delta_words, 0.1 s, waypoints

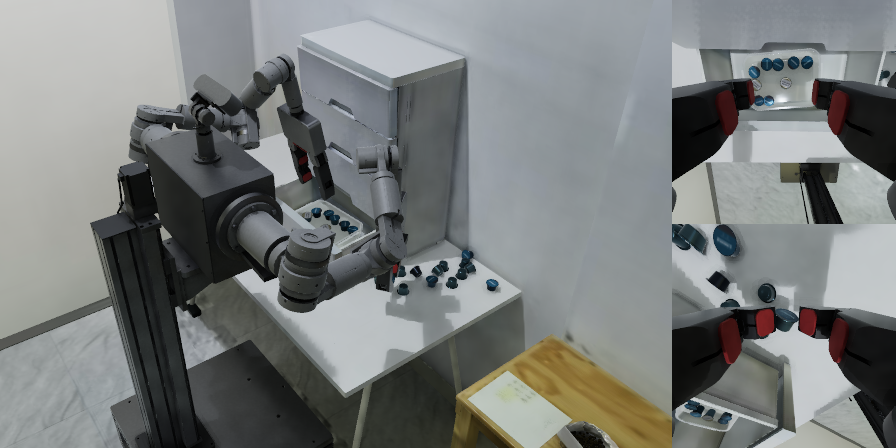R 165 1250 1519, 3 100 7, -33 8 -94, 11. L -64 1086 1811, 18 97 13, 55 1 -83, 106. Camera 1316, 0 56 83, 100 0 0

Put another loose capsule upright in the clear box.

R right 8 up 33 near 25 tipaway 3 cw 28 tipleft 7 close 9 L right 25 down 4 near 43 tipnear 6 ccw 1 tipright 3 close 1
